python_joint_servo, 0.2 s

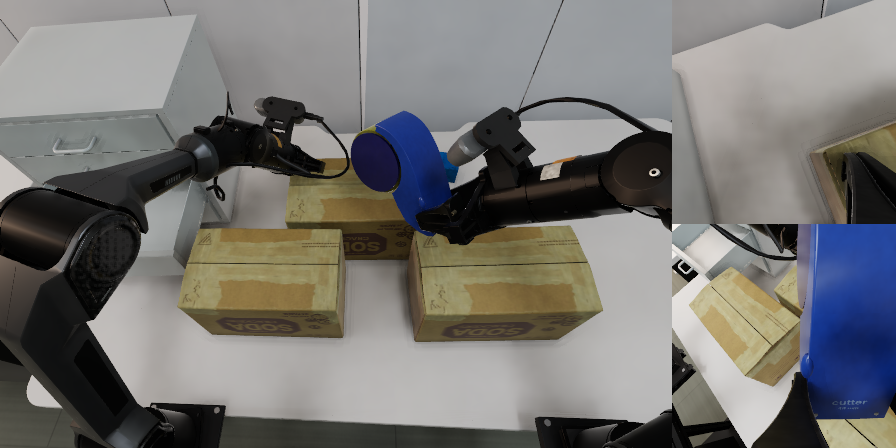R joints 22 72 -54 38 43 -37, 260 -85 306, 34 64 -69, 70 -66 -27, 58. L joints -25 114 -77 2 24 -2, 468 143 168, 54 -18 -82, -32 -95 -1, 0. Camera -11 9 705, 53 8 -84, 3 -100 -8
right.servo_j([0.389, 1.262, -0.934, 0.660, 0.754, -0.644])
right.gripper.move(0.058)
left.servo_j([-0.437, 1.997, -1.339, 0.043, 0.426, -0.029])
left.gripper.move(0.000)

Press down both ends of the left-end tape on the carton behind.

right.servo_j([0.392, 1.268, -0.938, 0.656, 0.754, -0.633])
right.gripper.move(0.017)
left.servo_j([-0.463, 1.902, -1.308, 0.030, 0.502, -0.017])
